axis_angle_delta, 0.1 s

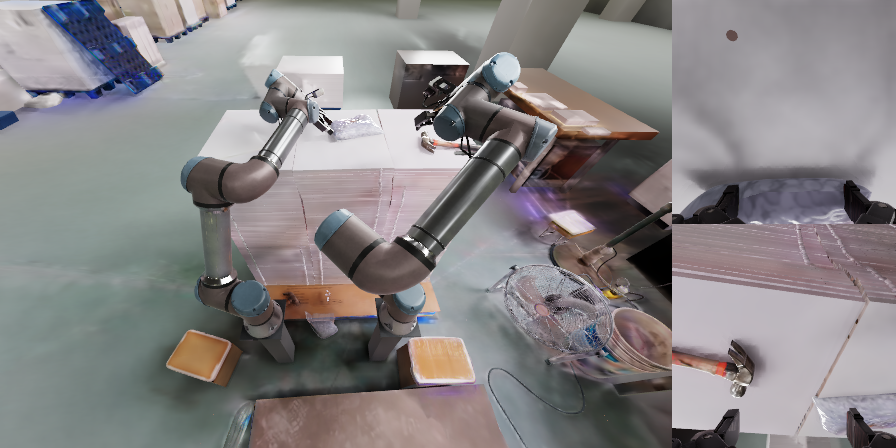R 437 -347 186, 69 9 -72, -13 99 -1, 88. L 686 -14 54, 3 -76 -65, 100 4 0, 88. Camera -340 -4 567, 66 -2 -75, -2 -100 1

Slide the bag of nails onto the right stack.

right position: 0.0 0.0 0.0
left position: 0.0 -2.4 -0.2; rotation: 0.03 0.50 0.86 1.0
